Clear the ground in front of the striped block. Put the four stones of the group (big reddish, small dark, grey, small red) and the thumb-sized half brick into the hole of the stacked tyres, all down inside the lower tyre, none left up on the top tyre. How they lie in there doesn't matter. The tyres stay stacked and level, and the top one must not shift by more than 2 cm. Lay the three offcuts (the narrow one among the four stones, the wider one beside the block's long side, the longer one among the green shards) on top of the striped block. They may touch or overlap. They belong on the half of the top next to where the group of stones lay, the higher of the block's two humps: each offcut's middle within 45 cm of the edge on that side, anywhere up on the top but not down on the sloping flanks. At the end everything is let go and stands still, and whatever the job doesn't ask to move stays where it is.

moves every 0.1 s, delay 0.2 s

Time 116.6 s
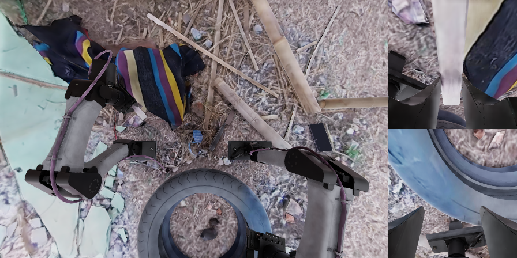C587 R553642157493594466403502525073 L432660286498599515579492560026

L532507522495522504490
L532510521494522504490
L521510514495516503490
L517515511496513503490
L515519510496512502490
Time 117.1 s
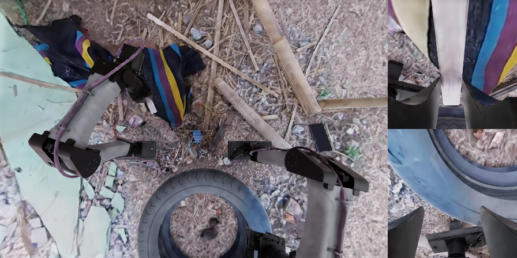C587 R553642157493594466403502525073 L446661294498599511592498538026

L517521512496512502490
L511517508497509501490
L506516505498506500490
L504516503499504500490
L503519500498504500490
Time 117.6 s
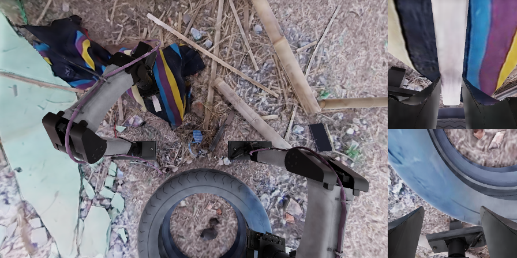C587 R553642157493594466403502525073 L450666297497600508596500529026

L502521496496504501490
L500523493495503502490
L500524492495503502490
L500524492495503502490
L500524491495503502490
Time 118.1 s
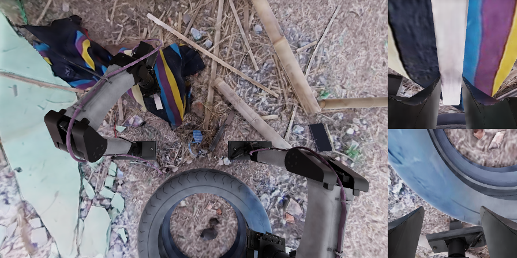C587 R553642157493594466403502525073 L451669300499599511596498529026

L500521491495503502490
L499518491495503502490
L499515492495503502490
L499515492495503502490
L499515492495503502490
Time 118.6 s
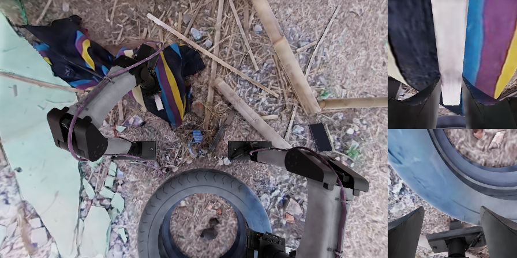C587 R553642157493594466403502525073 L452671300499599511596498529026

L499515492495503502490
L499512493496503501490
L500506496
L501502498
L501502498
L501501499
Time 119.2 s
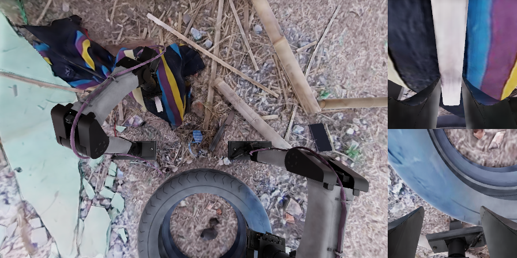C587 R553642157493594466403502525073 L451674298497600507597501526027

hold
hold
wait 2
L500500500500499500514
L500500500500499500514
L500500500500499500511
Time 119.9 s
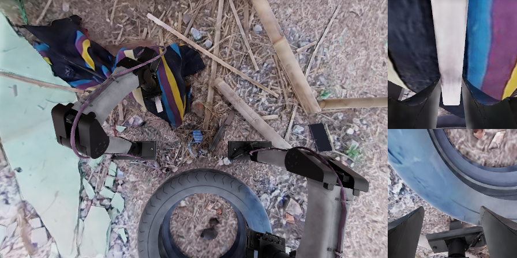C587 R553642157493594466403502525073 L451675298497600507597501526028

hold
hold
hold
L501486500502500499500
L501472501503500498500
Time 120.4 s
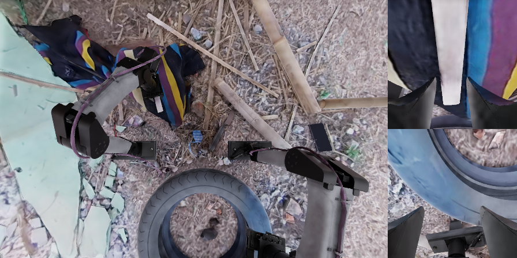C587 R553642157493594466403502525073 L451675298497600507597501526039

L495462501505500498500
L491454506509501497500
L478464506512502497500
L467478504512503498500
L458491498510503499500
L457500493509504500500
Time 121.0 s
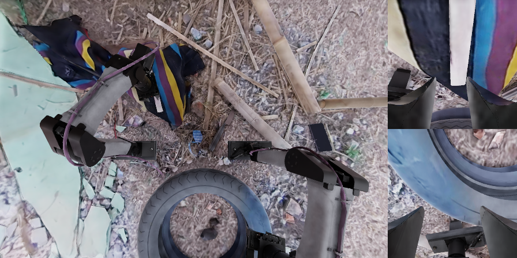C587 R553642157493594466403502525073 L445664296498599511597499525039

L457500492509505501500
L457497492510506501500
L457496493511506501500
L458497492511507502500
L459502492511507503500
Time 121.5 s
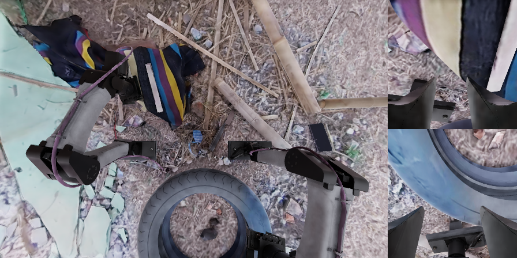C587 R553642157493594466403502525073 L428666293499598521597496525039

L460505493511507503500
L461510493510507503500
L463514494510508503500
L466518495510508504500
L469520496510508504500
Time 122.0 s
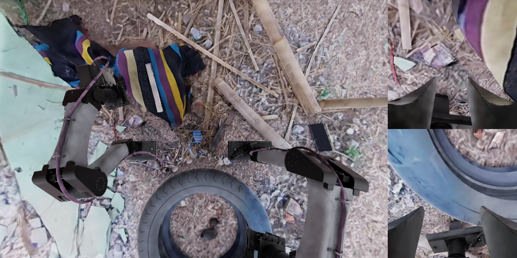C587 R553642157493594466403502525073 L411671290497594534597495523039

L470521497510508505500
L471522497510507505500
L471522496510507505500
L471522495510507505500
L482514496507507503500
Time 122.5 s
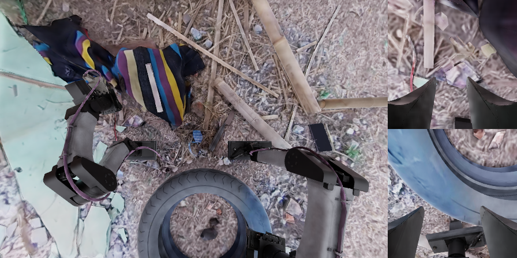C587 R553642157493594466403502525073 L397682290493588547598498519039

L487515496505507502500
L487515499506506503500
L486517497506505503500
L493512496504504501500
L497510499503504500500
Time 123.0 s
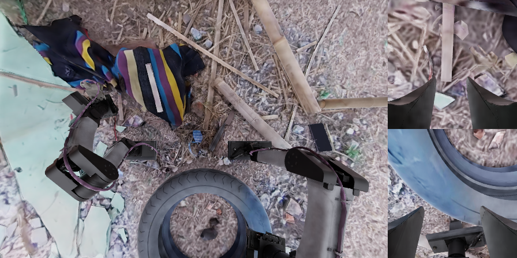C587 R553642157493594466403502525073 L389690288491583555599500516039

L498509502503503501500
L498510501
L498509499
L497507499
L497506499
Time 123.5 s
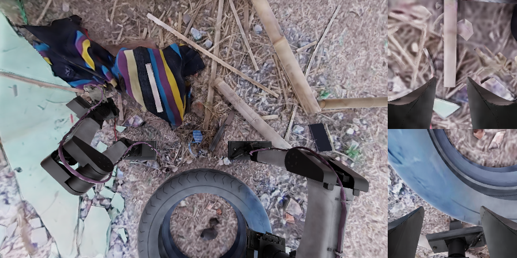C587 R553642157493594466403502525073 L389695288492582556599501513039

L497506500
L497506500
L498504500
hold
L498498500
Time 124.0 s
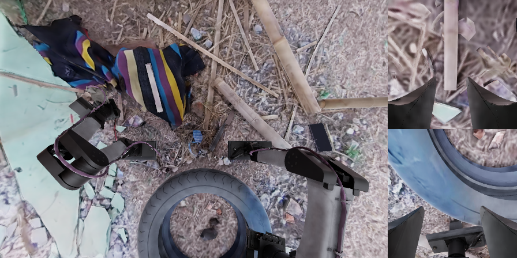C587 R553642157493594466403502525073 L389698288492583556599500513039

L497498501
L497498501
L498498501
hold
hold
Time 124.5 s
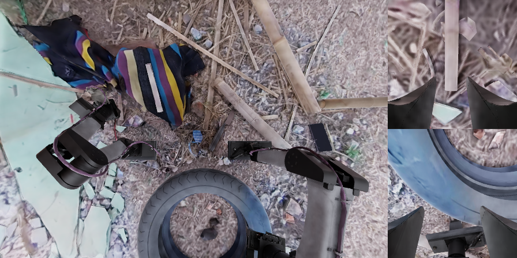C587 R553642157493594466403502525073 L388698288492582557599500513039

hold
hold
L499509502501501500492
L498518503502502501492
L502519500
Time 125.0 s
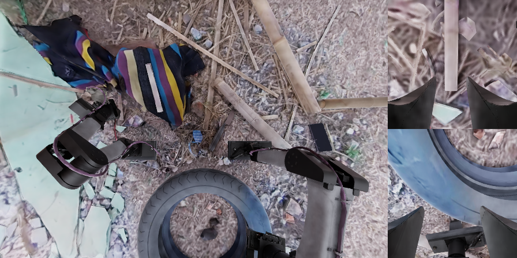C587 R553642157493594466403502525073 L387698289492580559599502512036

L506520495498501497500
L503517498
L502518498
L504516497
L503512497
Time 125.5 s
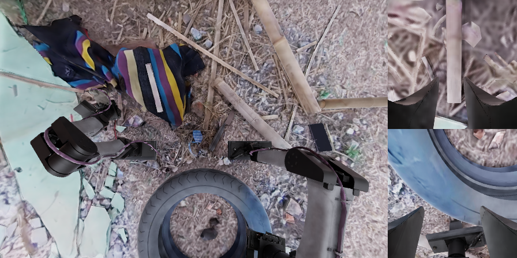C587 R553642157493594466403502525073 L387705289492580560599501511032

L502510498
L502510498
L503511498
L503512497
L503510497
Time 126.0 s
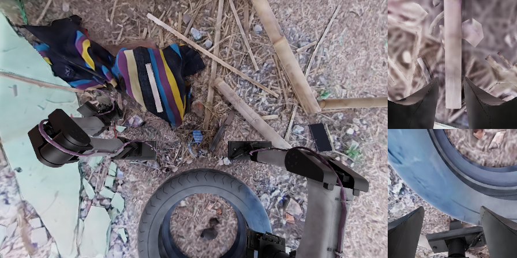C587 R553642157493594466403502525073 L387709289492580560599501511032

L503507497
L502504498
L501503499
L502503499
L501502499
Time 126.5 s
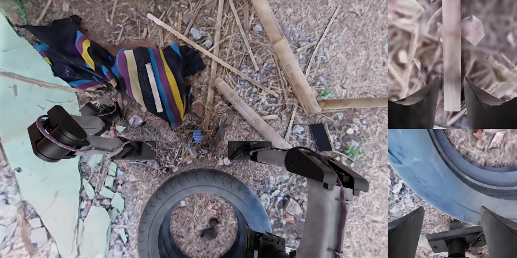C587 R553642157493594466403502525073 L388711289493580559599501511032

hold
hold
hold
L500500500500500500474
L500500500500500500474
L500500500500500500485
